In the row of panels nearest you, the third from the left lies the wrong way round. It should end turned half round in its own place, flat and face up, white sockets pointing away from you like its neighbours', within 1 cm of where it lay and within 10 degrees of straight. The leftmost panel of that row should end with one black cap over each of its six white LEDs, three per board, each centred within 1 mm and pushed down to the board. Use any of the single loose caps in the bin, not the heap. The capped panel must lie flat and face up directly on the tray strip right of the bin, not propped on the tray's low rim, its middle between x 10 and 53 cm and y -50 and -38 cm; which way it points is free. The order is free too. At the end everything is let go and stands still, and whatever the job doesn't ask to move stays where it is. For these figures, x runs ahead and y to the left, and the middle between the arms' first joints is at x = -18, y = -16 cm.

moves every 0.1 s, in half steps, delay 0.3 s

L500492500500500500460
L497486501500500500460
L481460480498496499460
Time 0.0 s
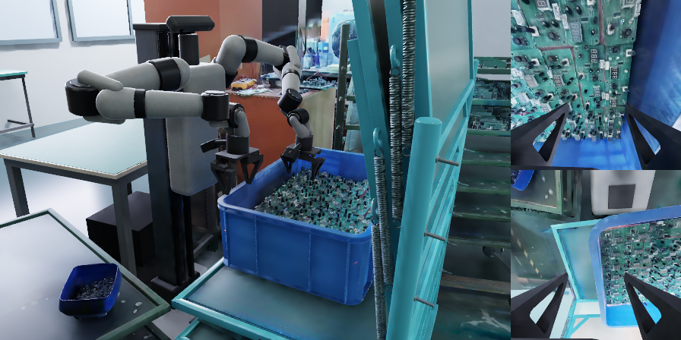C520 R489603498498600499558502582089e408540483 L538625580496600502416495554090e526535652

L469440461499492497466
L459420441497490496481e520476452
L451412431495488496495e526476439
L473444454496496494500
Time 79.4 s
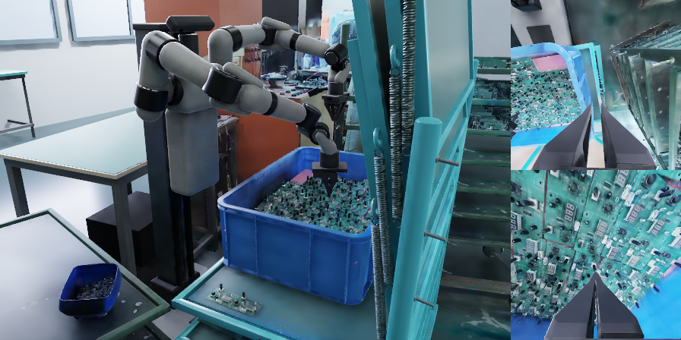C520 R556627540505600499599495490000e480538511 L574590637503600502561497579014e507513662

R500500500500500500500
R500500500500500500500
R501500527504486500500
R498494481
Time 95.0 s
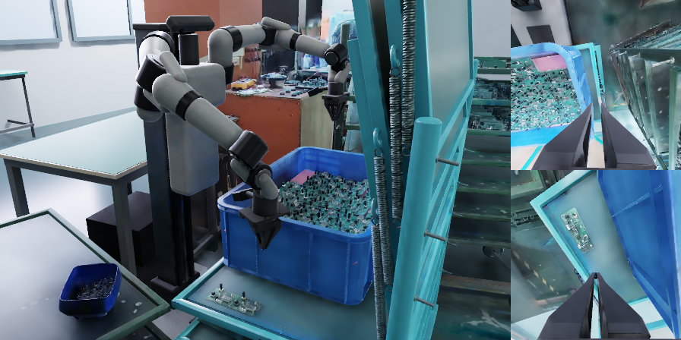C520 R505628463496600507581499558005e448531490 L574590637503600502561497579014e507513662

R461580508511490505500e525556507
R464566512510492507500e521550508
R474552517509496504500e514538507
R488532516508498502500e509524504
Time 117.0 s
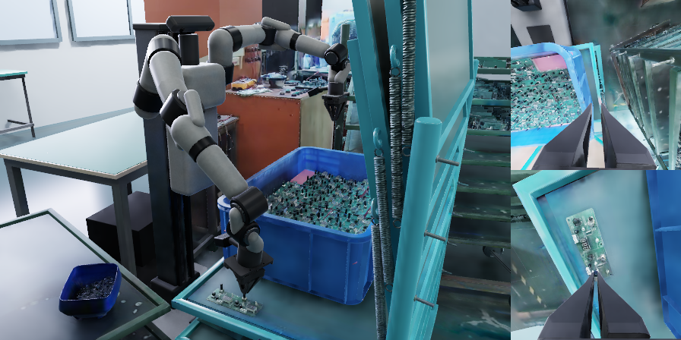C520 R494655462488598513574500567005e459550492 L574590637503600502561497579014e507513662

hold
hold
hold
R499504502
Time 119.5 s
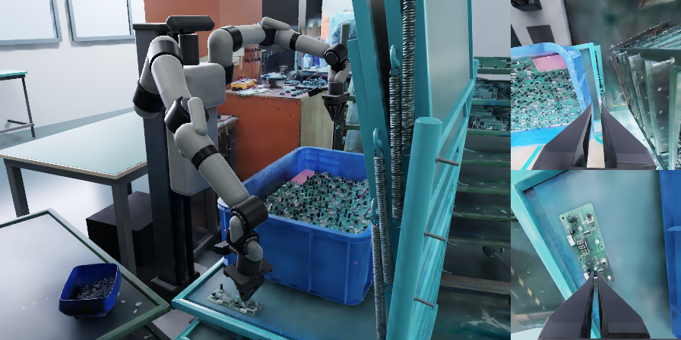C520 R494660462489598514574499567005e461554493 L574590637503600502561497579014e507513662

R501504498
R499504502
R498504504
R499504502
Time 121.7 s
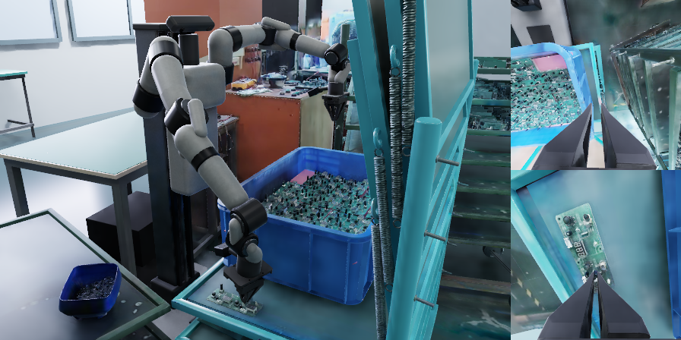C520 R494662463490599514575498567005e460555493 L574590637503600502561497579014e507513662

R503500499
R502502501
hold
R499504502
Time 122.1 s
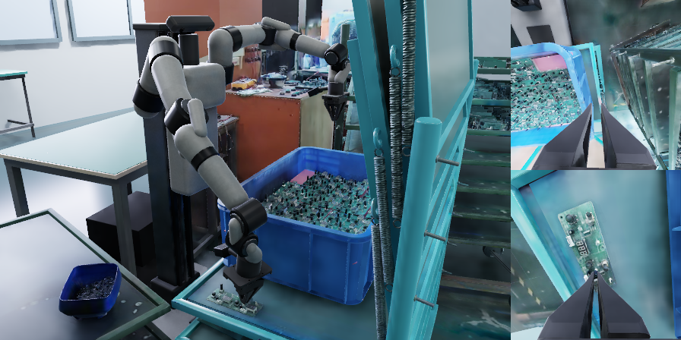C520 R494662462490599513575499567005e461555493 L574590637503600502561497579014e507513662

hold
R499504502
hold
R499504502
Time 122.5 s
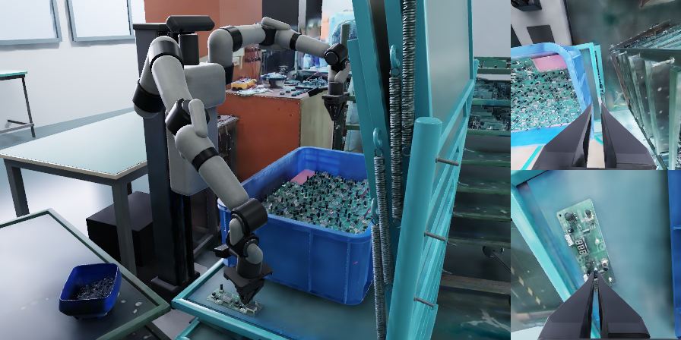C520 R495662461490599512575499567005e461556493 L574590637503600502561497579014e507513662

hold
hold
hold
hold
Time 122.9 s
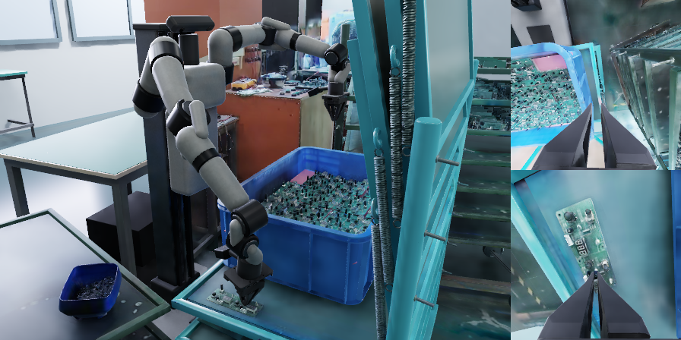C520 R495663461490599512575499567005e461556494 L574590637503600502561497579014e507513662

hold
R499500502500500500514
R499500502500500500506
hold
hold
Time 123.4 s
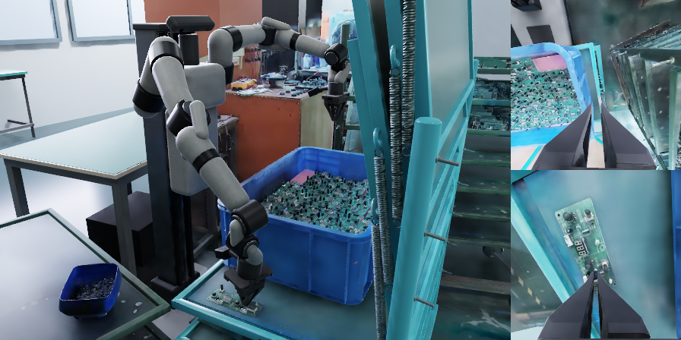C520 R495663461490599512575499567007e462556494 L574590637503600502561497579014e507513662

hold
hold
hold
R498500499500500500495
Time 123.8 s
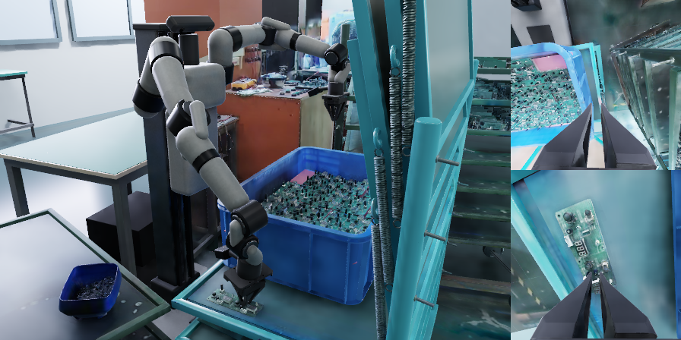C520 R495663461490599513575499567011e462556494 L574590637503600502561497579014e507513662

R500500500500500500495
R500500500500500500495
hold
hold
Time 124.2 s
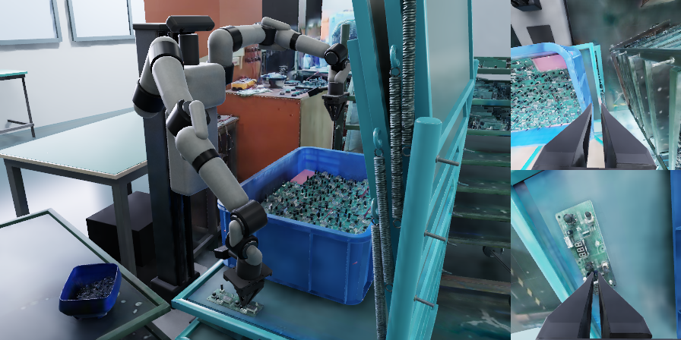C520 R494663462490599513575499566006e461556494 L574590637503600502561497579014e507513662

hold
R500502500500500500505
R500506500
R501506498
R502508501
R501510503
R501512503
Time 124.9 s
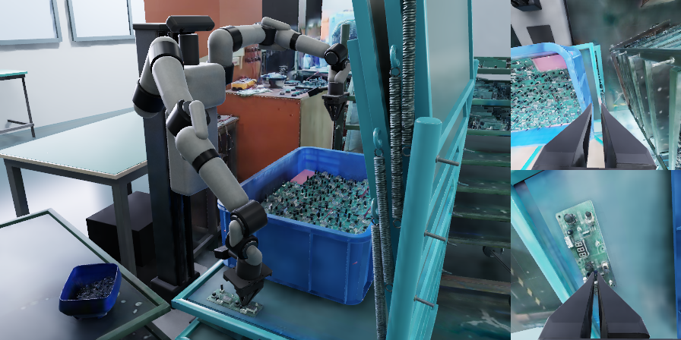C520 R494663461490599513575499567005e461556494 L574590637503600502561497579014e507513662

R501516503
R500518504
R500500500
hold
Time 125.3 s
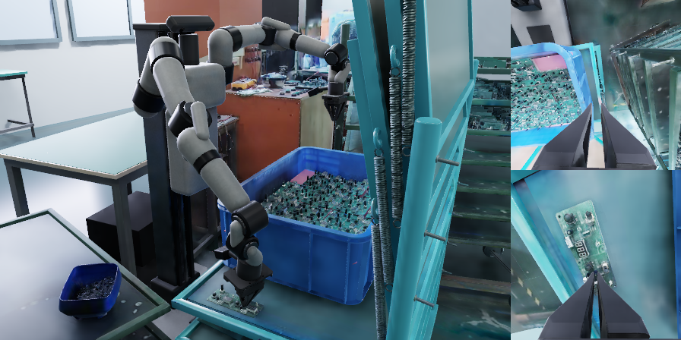C520 R494663461490599513574499567005e462557494 L574590637503600502561497579014e507513662

hold
hold
hold
R499502497499500502514
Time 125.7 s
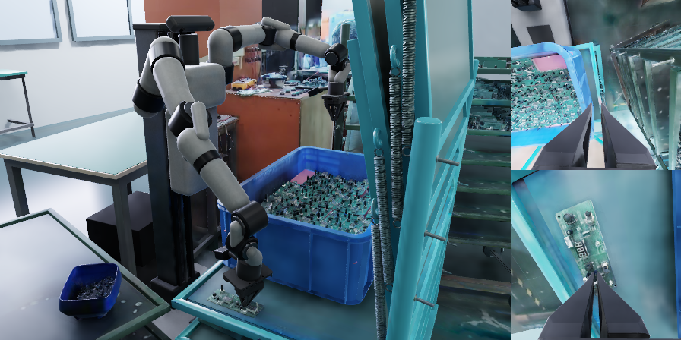C520 R494663461490599513575499566005e462557494 L574590637503600502561497579014e507513662

R499502497499500502506
hold
R500502504
hold
hold
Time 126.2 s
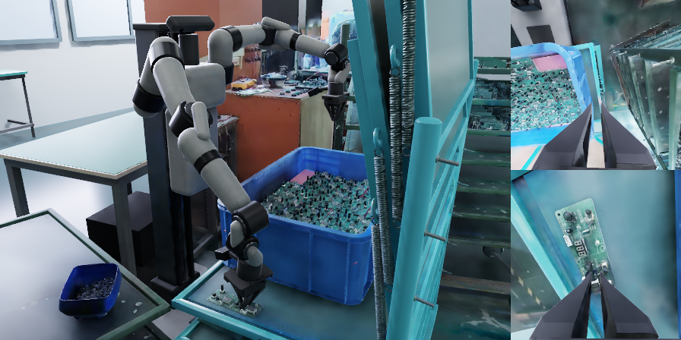C520 R495663461490599512575499567012e463557494 L574590637503600502561497579014e507513662

hold
R499492502
R500484500
R497454496
R502422492
R503398484
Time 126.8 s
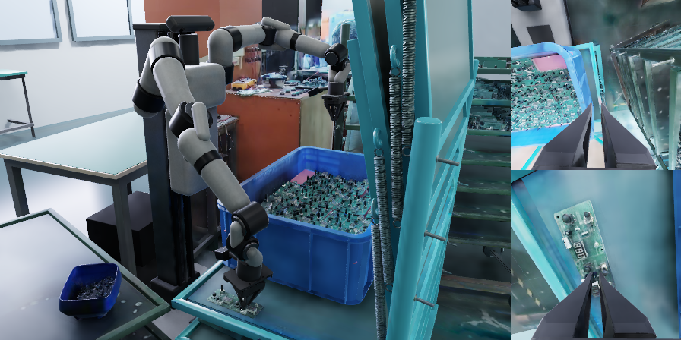C520 R494664462489599513575499566011e462556494 L574590637503600502561497579014e507513662

R500388482
R501380489
R503374493
R514374509
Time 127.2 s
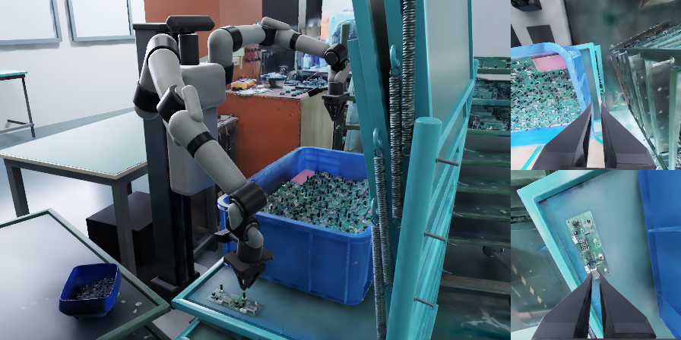C520 R495649462489598514575499567011e456545491 L574590637503600502561497579014e507513662

R524380524497504501500
R537390544499504502500
R546398552496504503500
R551402561496504503500
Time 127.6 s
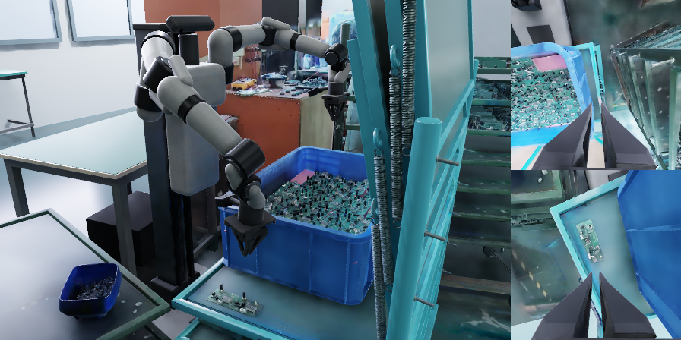C520 R496626464489598514576500566011e451529492 L574590637503600502561497579014e507513662

R553402560496504503500
R531438532
R510478507
R495504497
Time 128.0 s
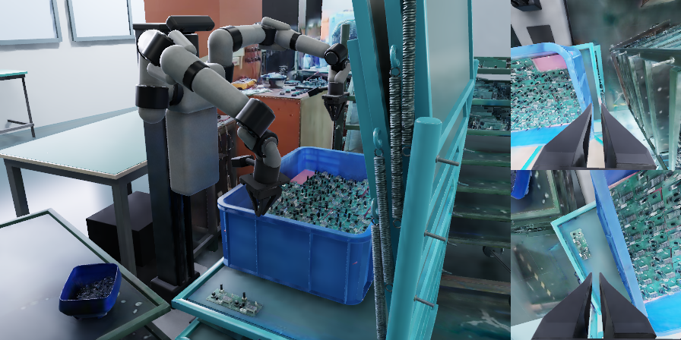C520 R505606475487598514578501562011e450517497 L574590637503600502561497579014e507513662

R495504497
R495504497
R495504497
R496502498
hold
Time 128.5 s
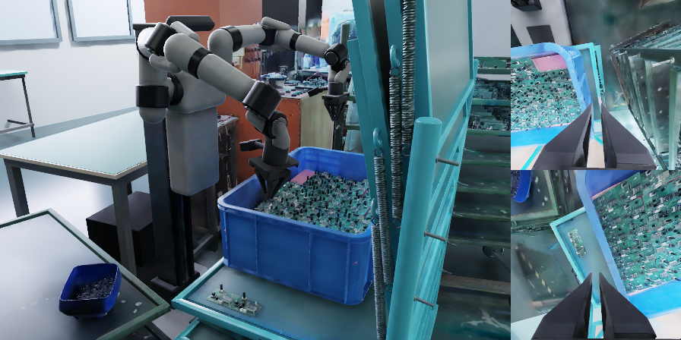C520 R509600478487598513578502563011e451513499 L574590637503600502561497579014e507513662

hold
hold
hold
R512510508e507504499
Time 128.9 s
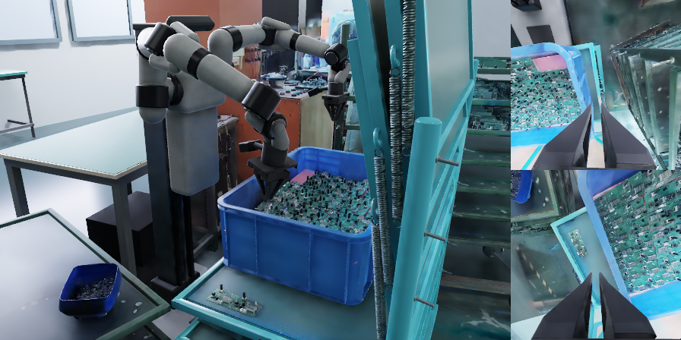C520 R508601478487598513578502562011e451514499 L574590637503600502561497579014e507513662

R542532528497498501500e527518499
R583562563496496500500e554538503
R616584610496492500500e577556510
R627594643499494502500e588570519
R621592667e587578525
R606578675504500502500e578576532
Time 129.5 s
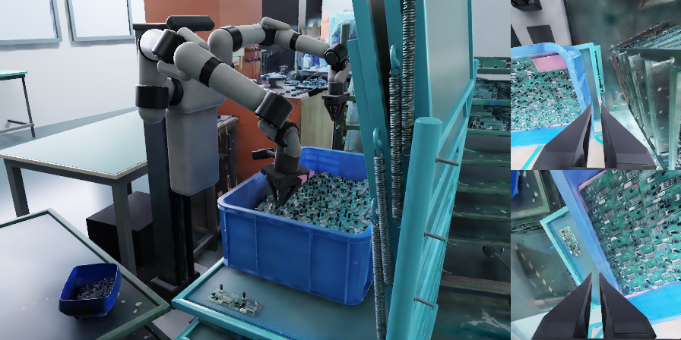C520 R519609484487599509579504561011e457519500 L574590637503600502561497579014e507513662

R583558671508502502500e564568534
R559538643509502500500e547552531
R535520589506502501500e528532520
R513506535e511514510
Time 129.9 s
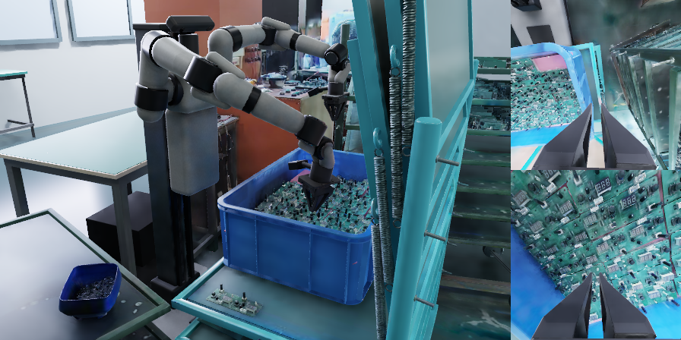C520 R542625515487599510580505560011e472532504 L574590637503600502561497579014e507513662

R506498507
R504496497
R504496497
R503496499
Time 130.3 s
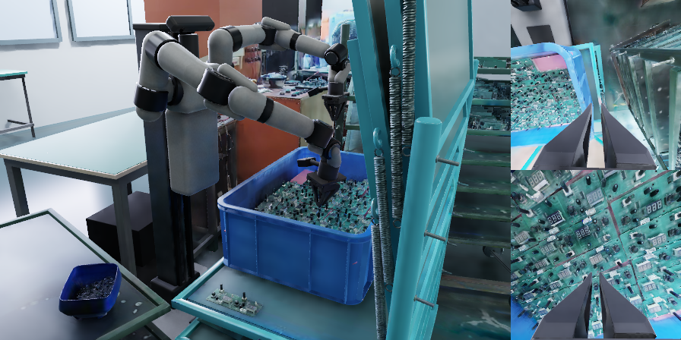C520 R548629532486598514580503560011e478539508 L574590637503600502561497579014e507513662

R503496499
R503496499
R503496499
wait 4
R501504498
R499508497498502499500
R499510497497504501500
R497512496
R496514498499504502500
R496516498
R496516500
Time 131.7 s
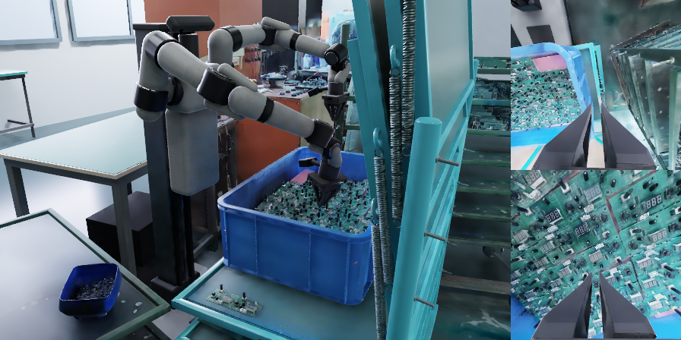C520 R548629531487598513581503558011e478539508 L574590637503600502561497579014e507513662

R495518502
R496518503
R497518501
R498514504
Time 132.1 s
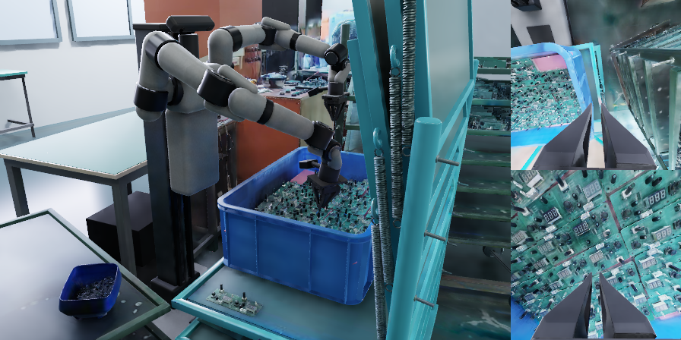C520 R548631530486598513583504556011e478539508 L574590637503600502561497579014e507513662

R498510504
R498508504
R498508504
R498506504
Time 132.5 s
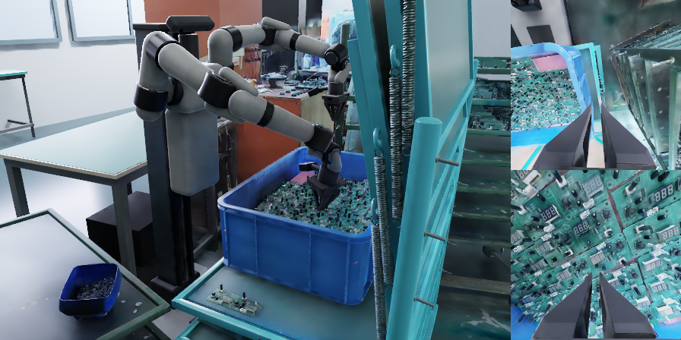C520 R548633530486598513583504556011e479541508 L574590637503600502561497579014e507513662

R498504504
hold
hold
hold
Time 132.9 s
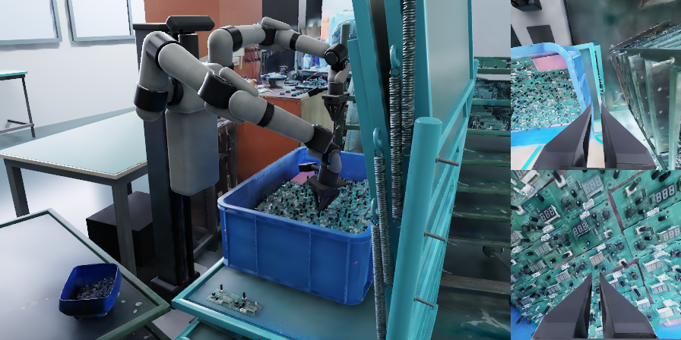C520 R548633530486598513582504556011e479541508 L574590637503600502561497579014e507513662

hold
R500504500
R500508500
R499510502
R499510502
R499508502
R500508500
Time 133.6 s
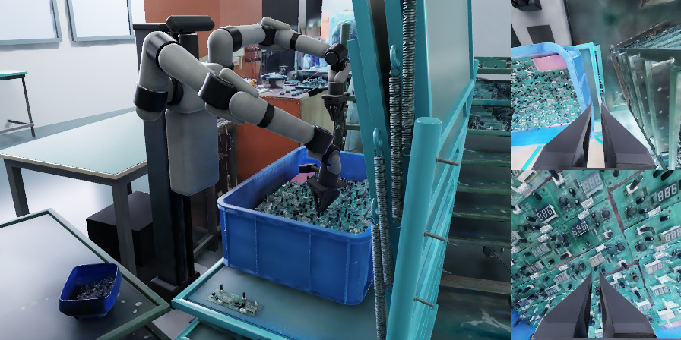C520 R548634531486598513582504557011e479541509 L574590637503600502561497579014e507513662

R498508499
R500508500
R500508500
R500504500
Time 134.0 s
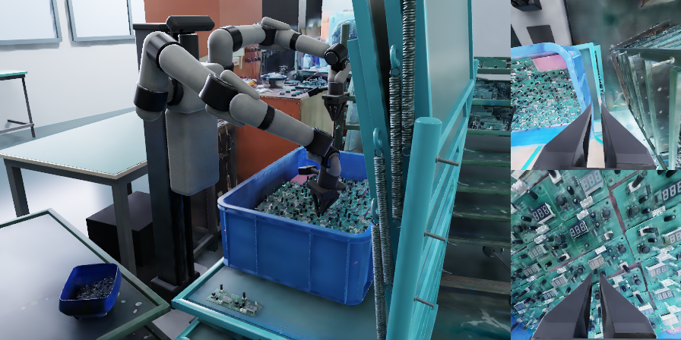C520 R548636531486598513582504557011e479542509 L574590637503600502561497579014e507513662

hold
hold
hold
R500500500502502501495
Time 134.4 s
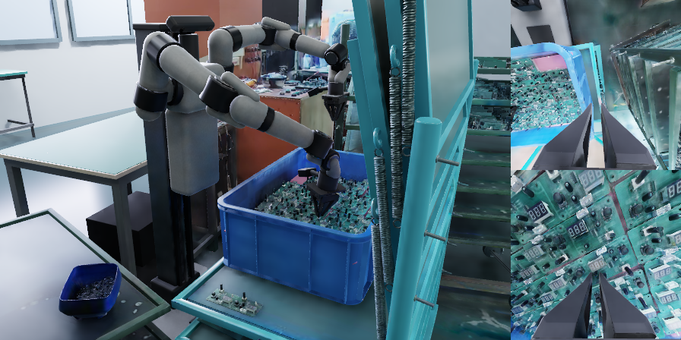C520 R548637531486598513582504556011e479543509 L574590637503600502561497579014e507513662

R500500500502502501495
R500500500500500500495
hold
hold
R502498501500500500505
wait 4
R500460500
R500420500
R481398475499488497500
R460402448500476496500
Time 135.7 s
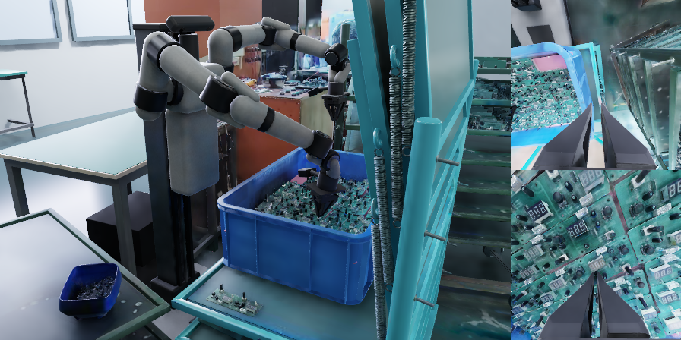C520 R547637531486598513583504556005e479542508 L574590637503600502561497579014e507513662

R468444454499484497500
R490480475
R497496505
R499496506
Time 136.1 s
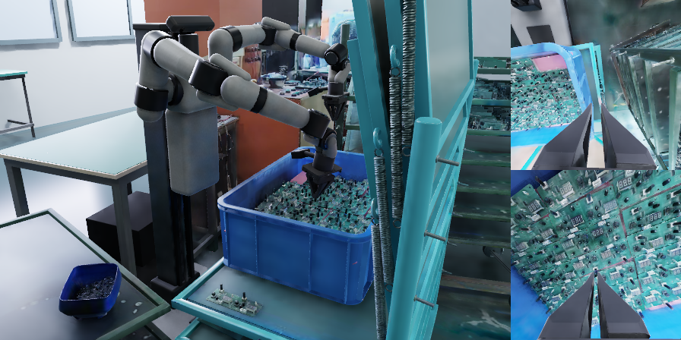C520 R543620526486598513576502565005e474532505 L574590637503600502561497579014e507513662

R500498504
hold
hold
hold
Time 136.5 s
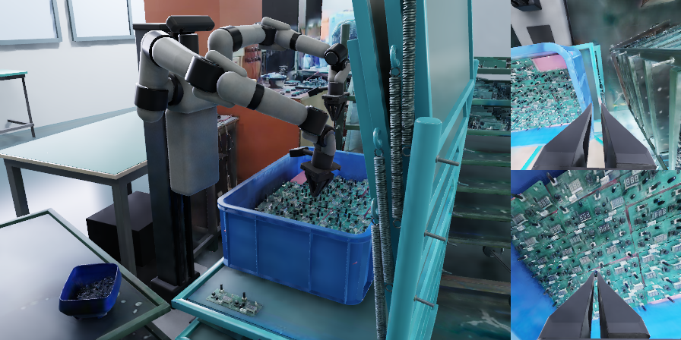C520 R542619525486598512576502565005e472531504 L574590637503600502561497579014e507513662

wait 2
R493498486e494496495
R474494452497496496500e475488484
R445486406495492496500e447474466
R416478363494492495500e421464456
R388470353495492496500e401458456
R366464362499490497500e390454462
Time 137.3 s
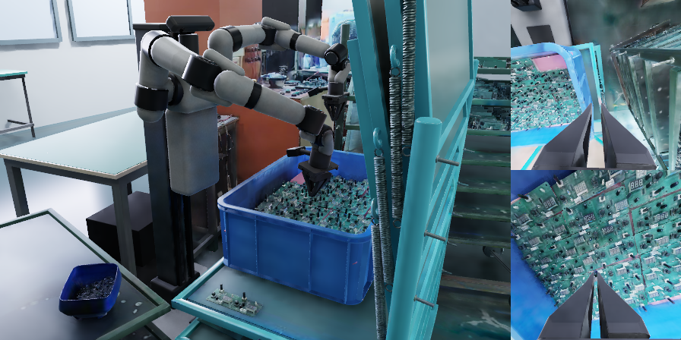C520 R539618522486598512574502568005e468529502 L574590637503600502561497579014e507513662

R359460386501492498500e388456474
R365460410502494501500e397462485
R387466438504496502500e417472492
R428480464504498500500e448484498
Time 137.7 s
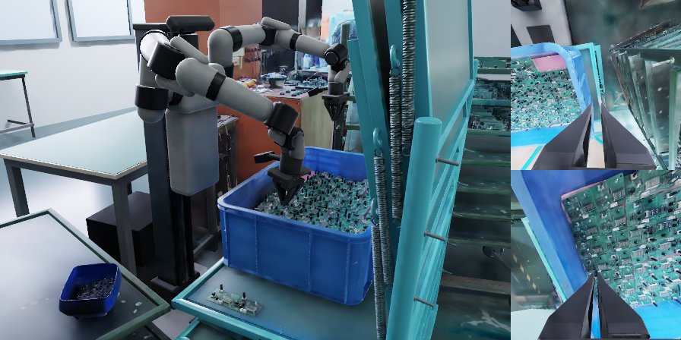C520 R516613495488599510568501573005e451522494 L574590637503600502561497579014e507513662

R468492487e479494501
R492498498
hold
hold
